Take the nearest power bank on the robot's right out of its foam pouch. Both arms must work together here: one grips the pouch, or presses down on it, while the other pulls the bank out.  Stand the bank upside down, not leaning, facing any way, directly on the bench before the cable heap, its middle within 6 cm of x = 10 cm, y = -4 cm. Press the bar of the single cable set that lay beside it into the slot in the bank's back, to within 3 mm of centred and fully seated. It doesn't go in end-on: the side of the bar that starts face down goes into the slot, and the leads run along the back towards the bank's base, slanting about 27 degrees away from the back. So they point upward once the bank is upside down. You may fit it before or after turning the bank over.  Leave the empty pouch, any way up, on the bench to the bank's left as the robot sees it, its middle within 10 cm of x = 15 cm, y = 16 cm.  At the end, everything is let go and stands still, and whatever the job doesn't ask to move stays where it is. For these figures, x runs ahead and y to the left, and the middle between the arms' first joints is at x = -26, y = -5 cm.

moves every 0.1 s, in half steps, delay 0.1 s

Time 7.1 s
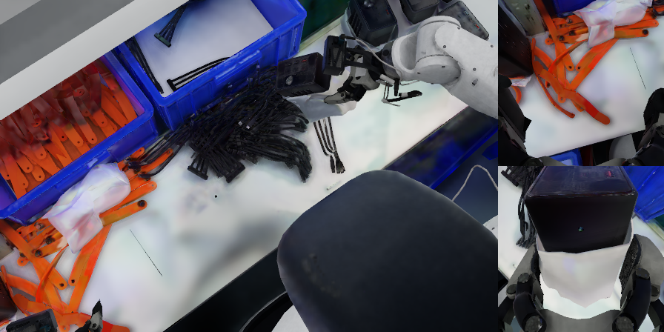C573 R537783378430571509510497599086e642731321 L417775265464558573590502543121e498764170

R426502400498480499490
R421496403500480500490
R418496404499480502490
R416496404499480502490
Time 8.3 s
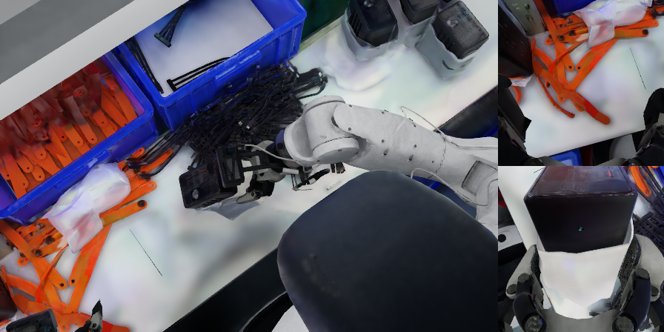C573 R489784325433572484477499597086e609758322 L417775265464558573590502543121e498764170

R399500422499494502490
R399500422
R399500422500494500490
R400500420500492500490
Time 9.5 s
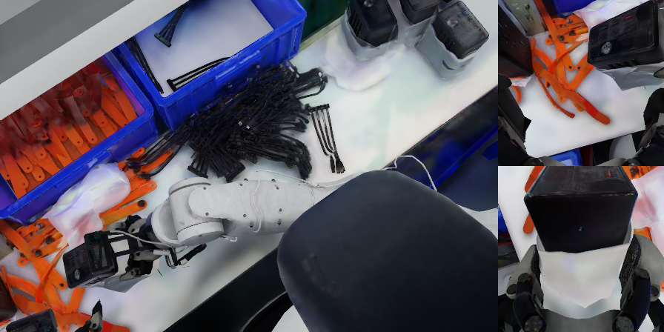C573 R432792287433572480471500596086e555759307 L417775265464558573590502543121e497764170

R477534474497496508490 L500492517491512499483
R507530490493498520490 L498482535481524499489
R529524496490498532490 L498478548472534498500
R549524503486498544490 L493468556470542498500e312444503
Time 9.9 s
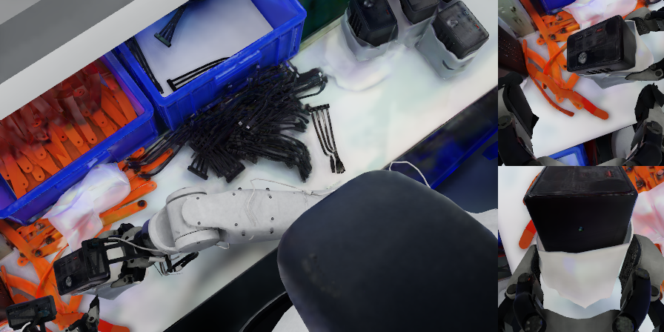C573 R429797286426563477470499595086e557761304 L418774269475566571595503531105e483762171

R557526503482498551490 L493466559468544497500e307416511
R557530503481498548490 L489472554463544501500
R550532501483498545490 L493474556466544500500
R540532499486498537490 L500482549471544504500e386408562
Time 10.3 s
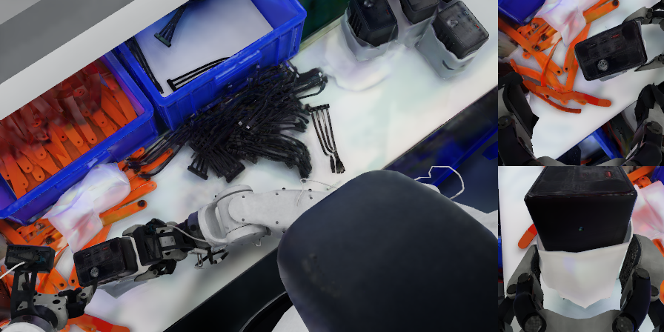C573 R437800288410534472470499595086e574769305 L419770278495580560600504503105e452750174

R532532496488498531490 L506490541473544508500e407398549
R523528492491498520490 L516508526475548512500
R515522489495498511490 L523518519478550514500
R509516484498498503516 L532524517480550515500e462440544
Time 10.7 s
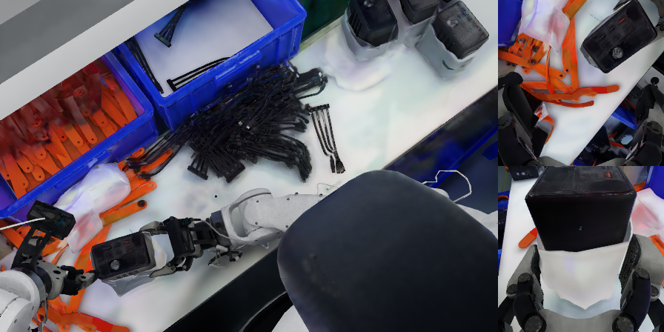C573 R444803291405508470470500595086e579771303 L423770286510591540593505464105e432732187

R504514483498498499516 L530524513480548515500
R506516485500498497514 L530524513480548515500
R506524487 L532526517480550515500
R513534495503498500500 L537528516481550516500
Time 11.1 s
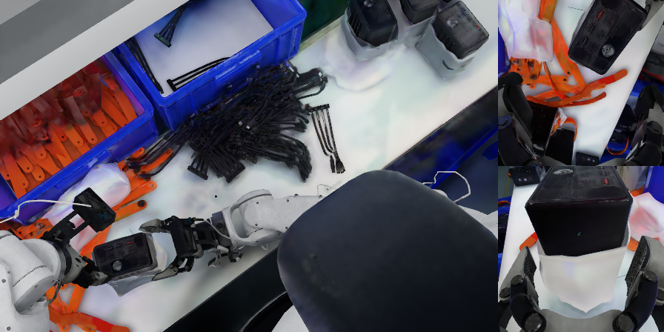C573 R444802291405505470470500595100e578771303 L430775288512597523574506433105e426722197

R518544498504496505500 L541530514482548519500
R518546498503496502500 L545534509484546523500
R515542496503496500500 L548536509486544524500
R510530490 L541528504490532518500
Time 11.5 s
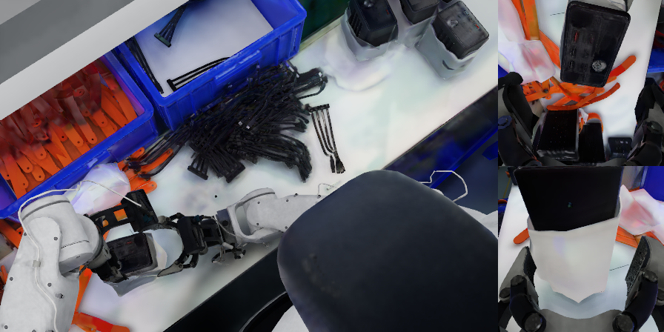C573 R446806293405500470470498595100e577770303 L437781289505599509551506414105e424716208

R508526486 L529520503495522511500
R506520485 L512508501497510505500e500484514
R506518485 L506502499e497484508
R506518485
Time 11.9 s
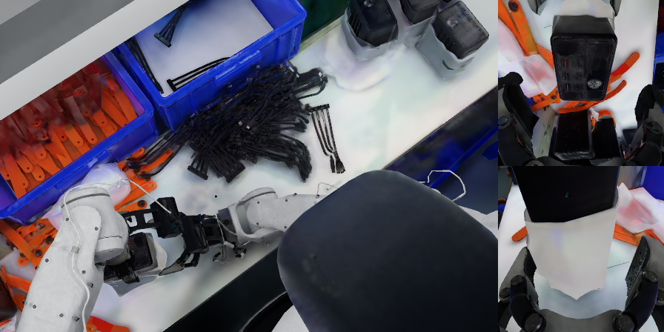C573 R446807294405499470470497595101e576770303 L443786290498600504535505406105e425714214

R506518485
R504514488
R503510492
R502506494
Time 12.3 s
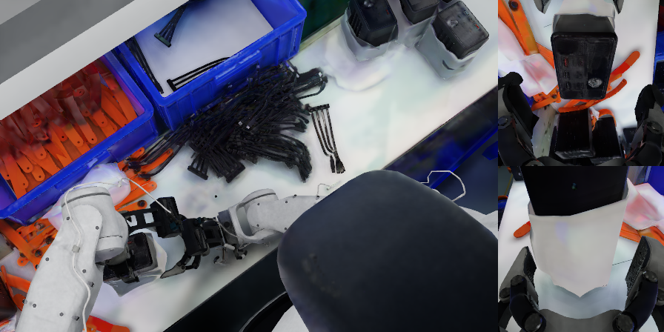C573 R447809293405501469469497595101e576770303 L443786290497600504535505406105e424713214

R502504497
hold
hold
hold
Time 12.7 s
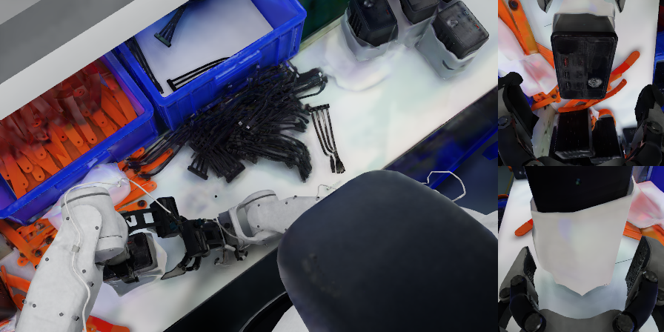C573 R447809292405501469469497595101e576770303 L443786290497600504535505406105e424713214

R497500498 L496510499
R493498495500502500500 L492520497500502500500
R492496494 L490536493
R490496493499504502500 L489548492e498490496
R492496497499504502460 L490552490500502500500e497488500
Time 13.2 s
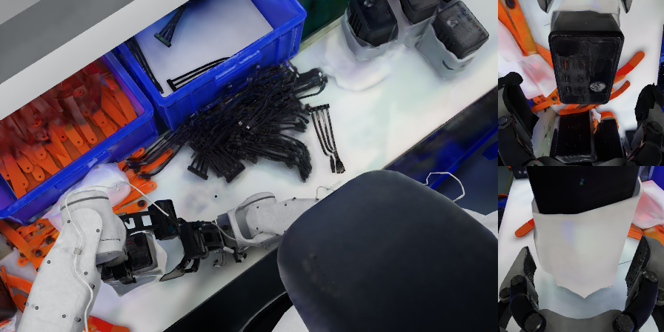C573 R446810291405502469469497595101e576770302 L441791290498600505534505406105e425715213

R496498499500502500460 L487546491
R499498502500500500460 L496532495
R500500500500500500460 L502524497
R500500500500500500460 L504512501498502499460e498482510
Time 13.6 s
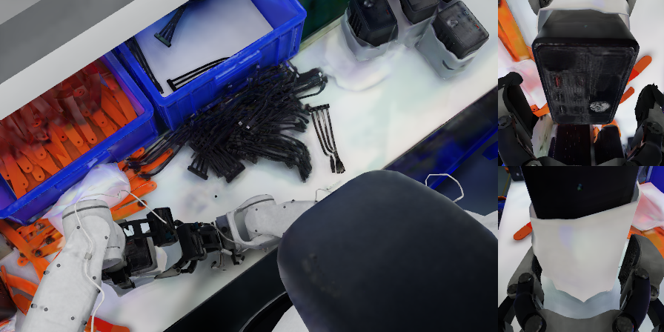C573 R445809291404501471471497596085e575770301 L439799288497600505534505406105e424714213

R500498500500500500460 L504504501498502499460e496474512
L496498502499502502460
L499500502502500501460
L499500502502500501460
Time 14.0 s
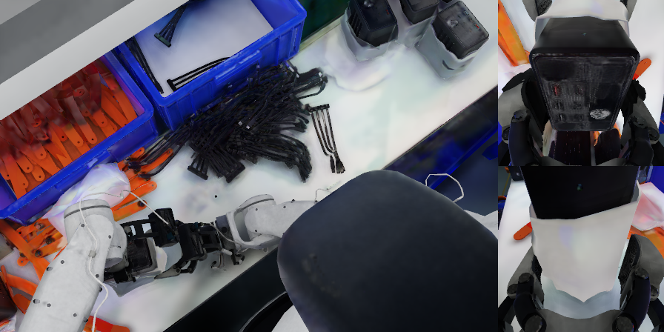C573 R445809291404501471471497596085e575770302 L440800288498600504533504406077e424712215

L499500502500500500460
hold
L500494500
L500488500
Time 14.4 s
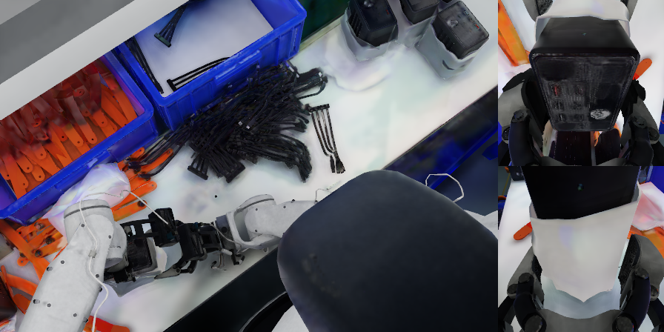C573 R445809291404501471471497596085e576771302 L440800288498600504533504406076e424712215

L500470500
L499454504e494458501
R499502504 L498434506e494444501
R499504504 L498420506
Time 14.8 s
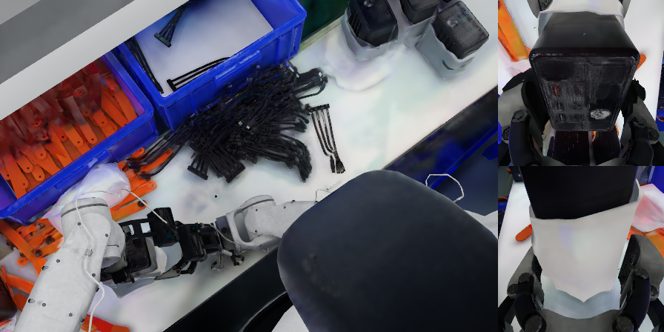C573 R445809290405501470470497595085e576771301 L440796287498600503534503406076e424709214

R499502504 L497406508
L497400508
L497406508
L498414506e505428496
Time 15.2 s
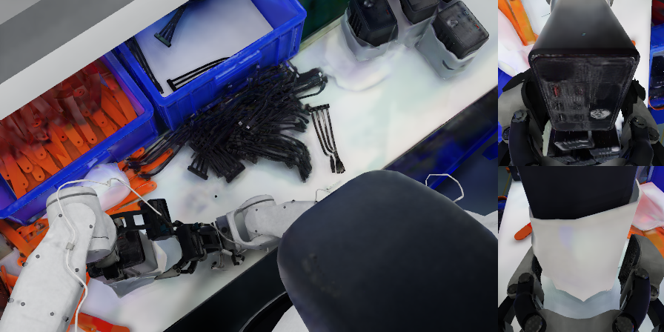C573 R445809291404501470470497595085e575771301 L440778287498600503534503406076e423697213

L498434506e508432499
L498450506
L499474504
L502486504
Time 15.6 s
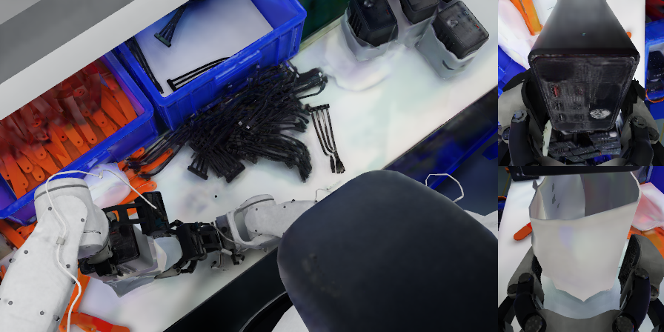C573 R445809291404501471471497596085e575770302 L440767288498600503534504406076e424686213

L500492503
L501494506e498506499
L501494506e497512498
L504494505
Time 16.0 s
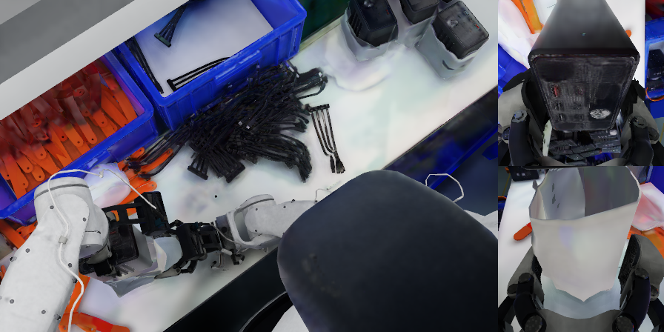C573 R445809291404501471471497596085e575770302 L439767288497600503534504406076e425684213

L500494503
L497496500e498510499
Le496518499
Le497516498
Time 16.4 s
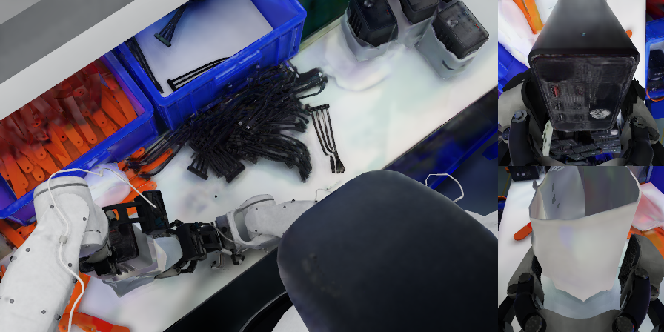C573 R445809291404501471471497596085e575770302 L439766288497600504534505406076e425683213

Le497512498
Le497510498
Le497512498
Le497512498
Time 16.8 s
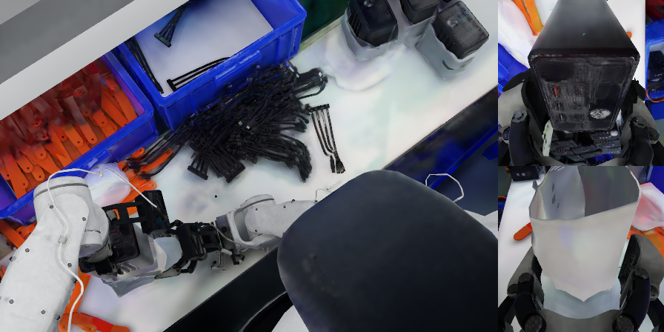C573 R445809291404501471471497596085e575770302 L440766288498600504534505406076e425683213

R500500500500500500532
R500500500500500500532
R500500500500500500527
R500500500500500500509
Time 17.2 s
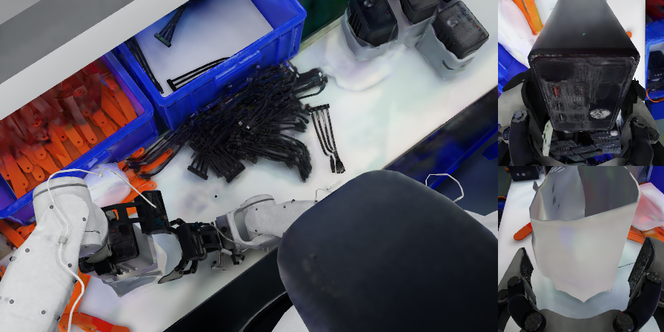C573 R445809291404501471471497596111e575770302 L440766288498600504534505406076e425682213

Le497508500
Le498510499
Le498512499
Le497512498
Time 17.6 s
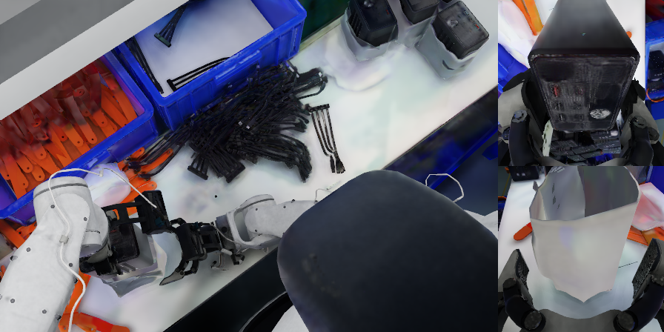C573 R445809291404501471471497596115e576771302 L440766288498600504534504406076e425682213

Le497512498
R515498503 L507500505500494500490e498508503
R530496509 L514502508501490498490e500504507
R561492521501504496500 L530502516502480497490
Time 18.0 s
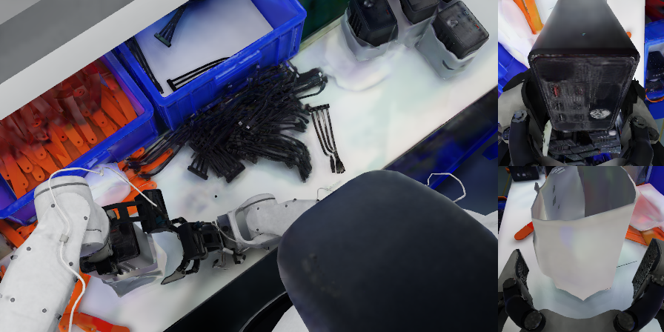C573 R447808291404501471471497596115e579771302 L440766289497600504536505407076e426682214

R584484530500508493500 L539502518503472495490
R596474540500518483500 L545502519503468495490
R598466544500528473500 L547502520502466497490
R597454546499534467500 L548502522502466497490
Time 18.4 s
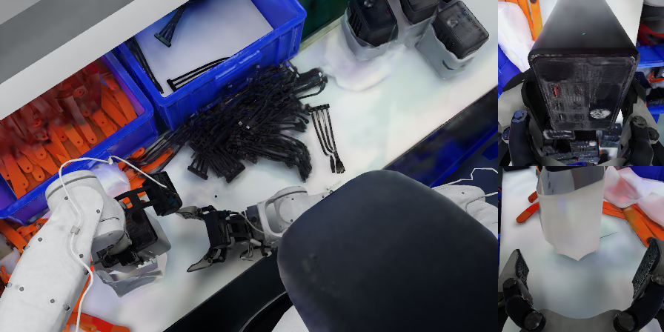C573 R463806300403512481480499598115e599770305 L448766293500600506555505417076e426681217

R597452546499536463500 L548502522503466495490
R596450545499538463500e595472483 L549502524505466493490
R594450544499538463500e575474484 L552504524505468493490
R592458547498540464460 L558516526509470491490e506500523
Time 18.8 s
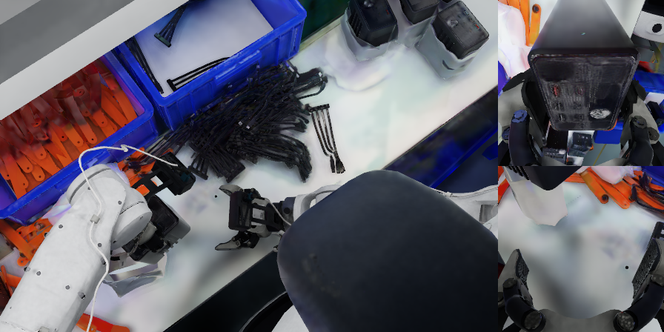C573 R482799311408539507508501600115e620765304 L458767298501600509575505434076e428680222

R589460555497540469460 L561528528513472492490e503510519
R582476565494544477460 L565544529517474490490
R576490576493548483469 L567554530521476488490
R575506582490552486481 L571558530522478486490
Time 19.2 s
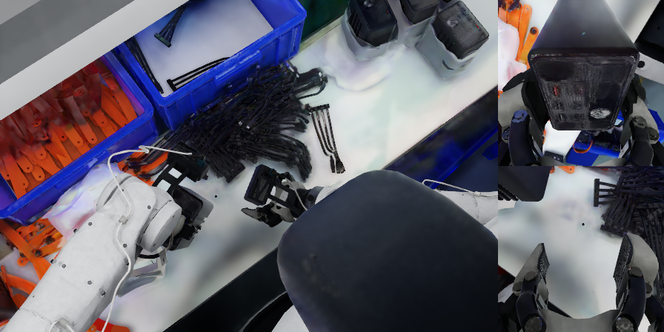C573 R500794325425558533540499592068e628762302 L470773305504598521587507452076e428683227

R574508586491552489491 L571560530524478487490
R574510586491552489500e495514472 L574562530524478487490
R573510588491554489500e485522470 L574562530522478486490e503580527
R572514585490554490500 L570564522524480487490e503592519
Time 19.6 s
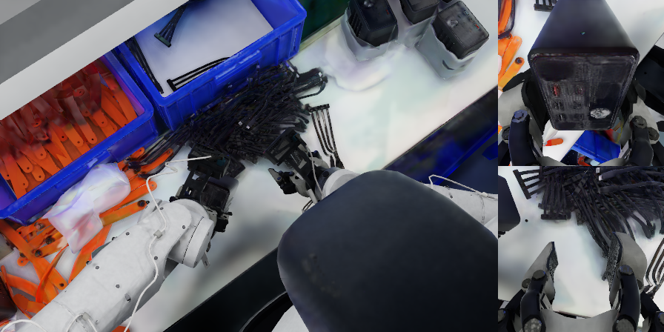C573 R514796341444566551567499574054e629762300 L481783313506593536594507467076e428691231

R573516588488552489500 L567562520528482485490
R572524582485544487500e469522485 L549560496533488484490
R570534578482536487500e467526477 L532558476540492484490
R570552561475526490500 L506554450545496485490
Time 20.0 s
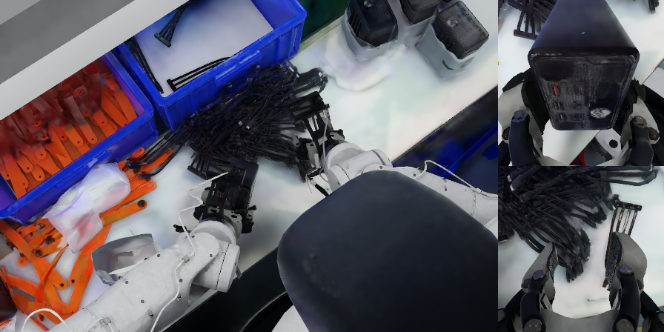C573 R529800359471575560589498546054e624766298 L492794318508582556598504480076e429708232

R567558554474518489500 L498548437549500486490
R552544541481512492500e488506499 L494544435550500484490
R537530531487508494500e486508495 L496544436550500484490e513576404
R516516511492504497500 L495546445548500487490e526578425
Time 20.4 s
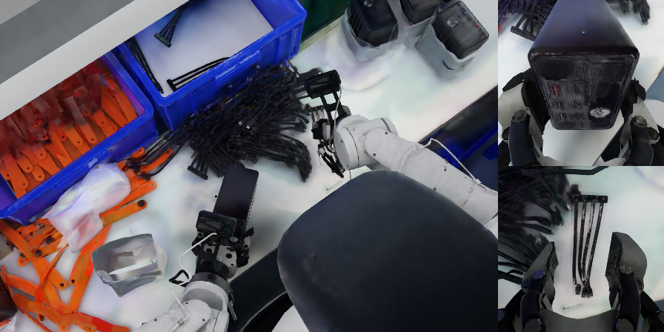C573 R542811369484585550594497534054e621767297 L492801310514555582598501482076e427722214

R507506505 L493550451546498486490
L495546462541498487490
L499540470536500491490
L502534480528500495490
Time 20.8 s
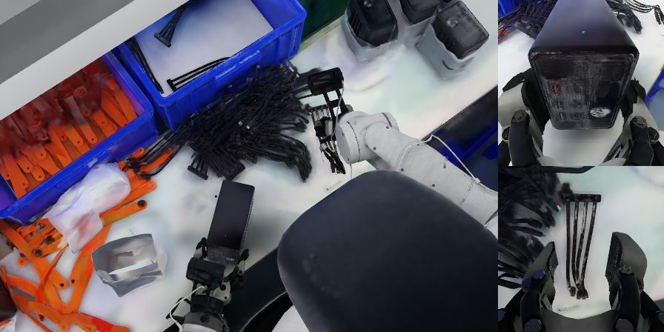C573 R544813370486587547595497533054e620768297 L490809301518520596598498482076e433738203

L503528482523500494490
L504522488515500496490
Re494506488 L504516491510500497490
Re494506488 L505510493
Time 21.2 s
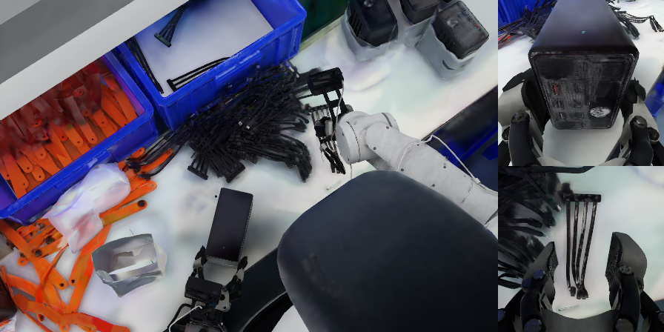C573 R544813370486587547594497533054e620768297 L489812299518505598598498482076e439746203

L505506493
L506504495
L505504496
L505504496
L506504495
L503502495
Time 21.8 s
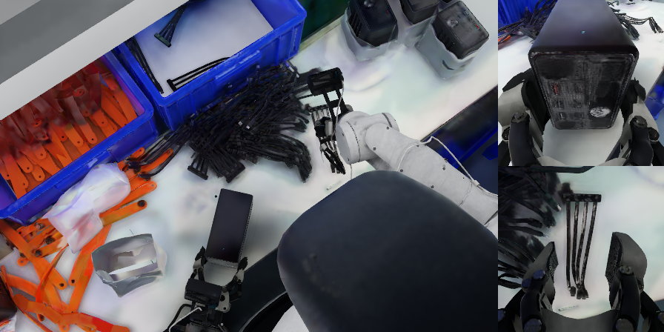C573 R544813370486587547595497533054e619769296 L489813299518503598598498482076e440747203

L503502495
L503502495
L502502497
L502502497
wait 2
R498508506 L501500498500500500530
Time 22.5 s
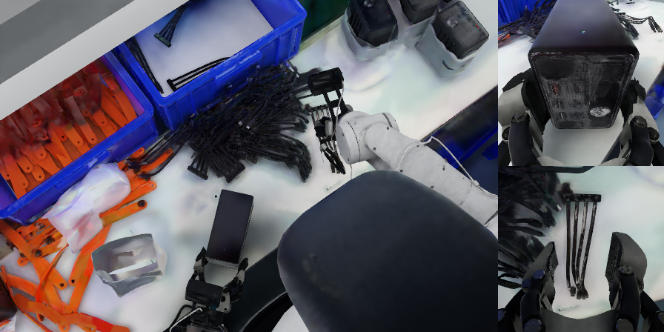C573 R544813370486587547594497533054e619769296 L489813298518503598598497482076e440748203

R496516509 L500500500500500500530
R493530517 L500500500500500500526
R488540524 L496500502500500500508
R488544524 L496490502492500501500
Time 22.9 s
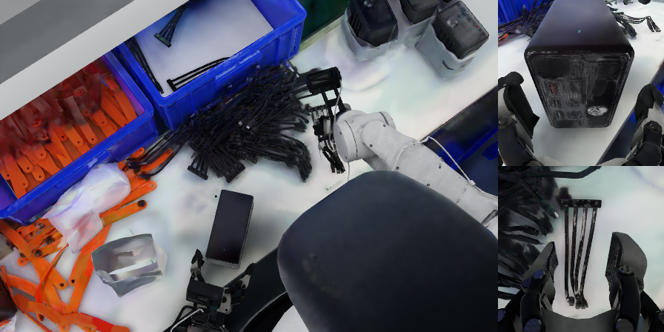C573 R544816372486587547594497533054e618769296 L490813298518503598598497482104e440748203

R490540522 L496482502484498506500
R493532517 L497460500470500508500
R494526513 L501446498457500509500
R491516509 L498428503453500511500
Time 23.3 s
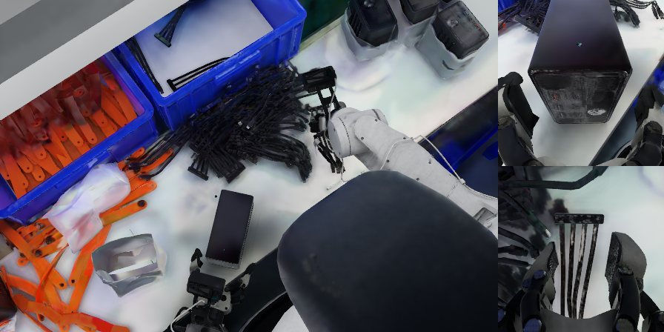C573 R543825377487587547595497532053e613771296 L490811297517522596598498483104e434738201

R491508506 L502426504450502512500
R492502501500498503460 L502436514450502512500
R493500500500498503460 L505446521450500512500e481446531
R496500499500500500460 L507458529449500513500e490462556
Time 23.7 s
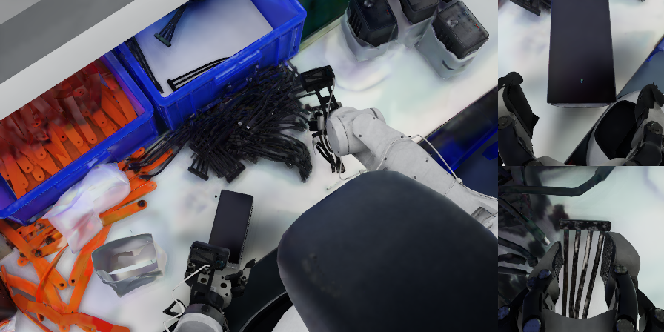C573 R542826378486587547594497533040e612771296 L489803297514559579599500483104e426721202

R498502499500500500461 L511462537452502513500
R498502499500500500461 L510466541452504513500
R498500499500500500461 L505472542451502514500
L503480548451500514500
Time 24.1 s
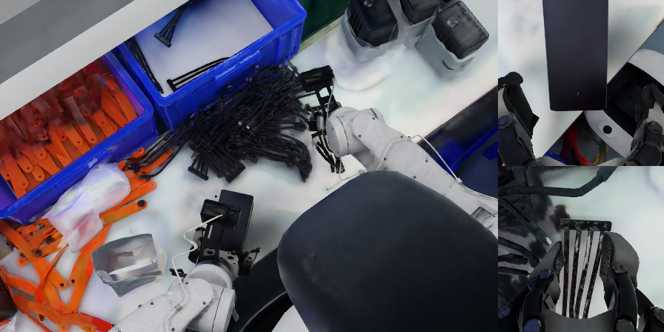C573 R542826378486587547594497533039e612771296 L491800300508587549598501482104e426715219

L504488549451500514500
L504494549454502514500
L506500548454500514500e570492610
L502502538466498510500e559498580
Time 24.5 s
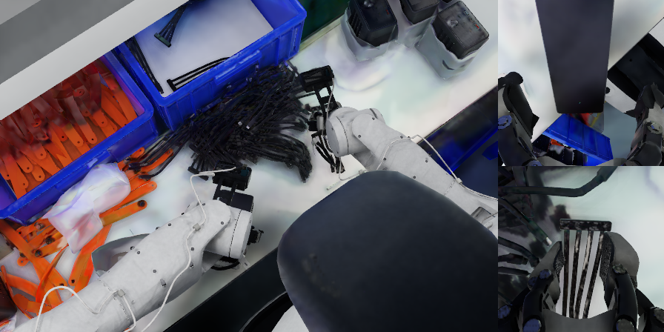C573 R542826378486587547594497533039e612771296 L492800305499599514598504480104e434709242

L504500529479498505500
L498500513490500503500
L500500507
hold
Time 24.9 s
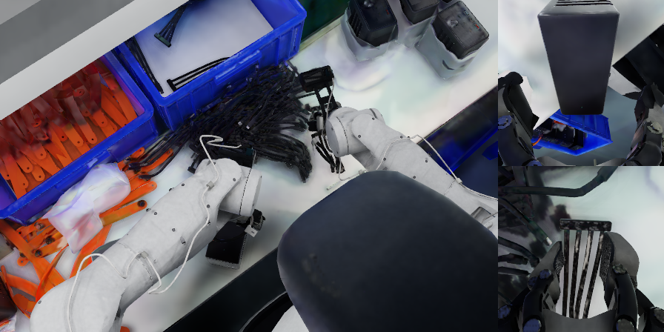C573 R542826378486587547594497533039e612771296 L492800310495600500598505480104e442709253

hold
hold
R502496497 L499510502
R502490494 L499518502499498502500
R505476486 L499536502
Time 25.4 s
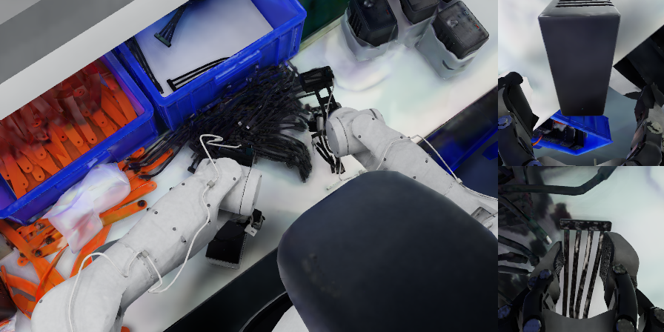C573 R542826377486587547594497533039e613771296 L492801310495600500598505480104e443709253

R509464484502498501490 L499548504500498500500
R511448481506494502490 L499552502
R513438478508490503490 L500548500
R513430475509486504490 L500534500
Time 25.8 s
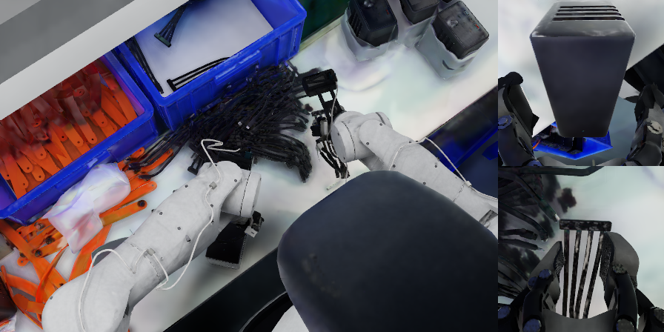C573 R542819373484587547593498536039e617770295 L492810310495600500598505481104e444713254

R514426476510484502490 L500524500
R511442484509488501490 L500512500500498500460
R508458489506492502490 L500506500500498500460
R505478496 L500502500500500500460
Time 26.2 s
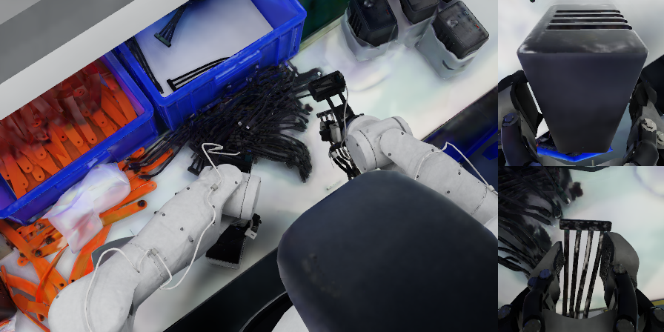C573 R544807367478584549590498544039e625766294 L492814310495600499598505482085e445716254

R503490502e511490508 L502500501500500500460
R504496505e509492509 L502500501500500500460
R503496507 L502500501500500500460
R501494506
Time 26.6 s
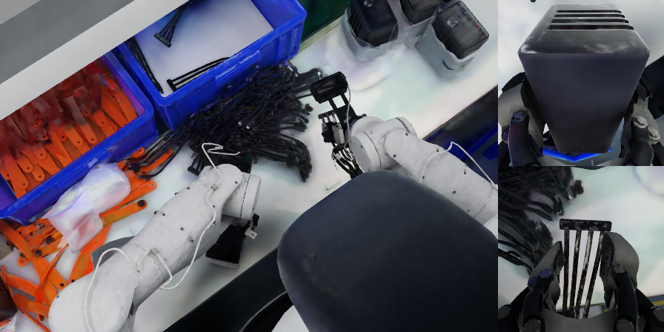C573 R544806367477584549589498546039e627765294 L492814310495600499598505482077e446716254

R501494506
R501496506
R502496504
hold
hold
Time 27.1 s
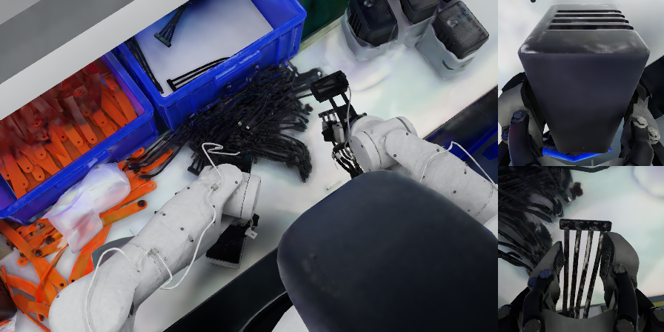C573 R544805367477584550589498545039e627765294 L492814310495600499598505482077e446716254

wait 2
R495498494502504511490 L499490502505498496490
R489496485505506521490 L497480500512496494490
R481494465507514542490 L493460503524490487490
R474490453511520557490 L494446505533486481490
